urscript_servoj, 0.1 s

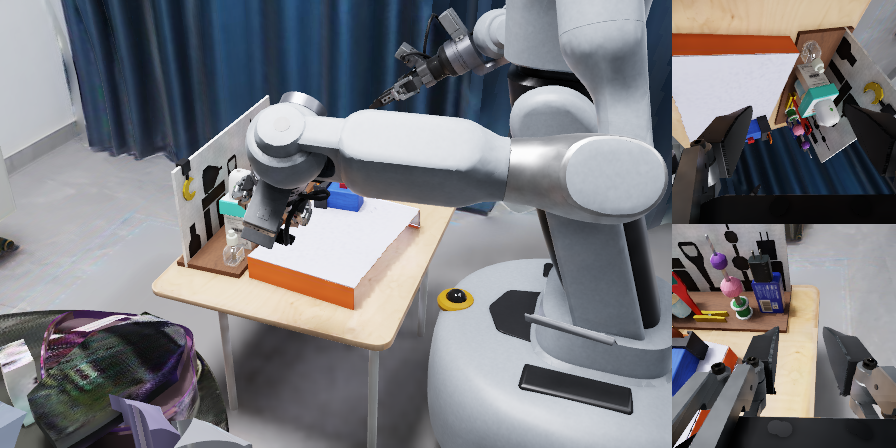R joints -72 23 -19 111 60 13 30, 391 -267 198, 81 14 -56, 11 -99 -9, 35. L joints 76 -62 -46 -101 -156 10 -74, 386 272 213, 42 -56 -71, 91 22 36, 72. Camera -54 1102 756, 32 -80 -51, -93 -36 -1
servoj([-1.2628, 0.4094, -0.3256, 1.9419, 1.0444, 0.2258, 0.5296]) # right
rq_move(163) # right
servoj([1.3351, -1.0772, -0.8066, -1.7629, -2.7238, 0.1760, -1.2855]) # left
rq_move(67) # left

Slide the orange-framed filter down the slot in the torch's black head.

servoj([-1.2931, 0.3664, -0.2983, 1.9448, 1.0718, 0.2501, 0.4996]) # right
rq_move(159) # right
rq_move(66) # left
